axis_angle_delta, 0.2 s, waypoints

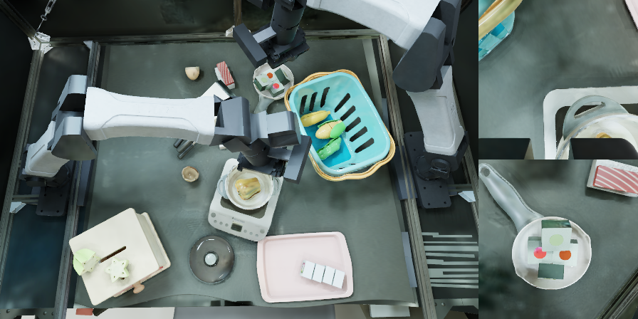R 283 -124 137, 3 7 -100, 85 52 6, 46. L 5 -34 79, -13 -34 -93, -93 36 -1, 4. Camera -184 0 768, 28 1 -96, -2 -100 -1

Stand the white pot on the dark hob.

right position: 0.0 0.0 0.0; gripper: 4.7
left position: -0.2 -0.2 -0.4; rotation: -0.61 0.16 -0.78 0.8; gripper: 0.0
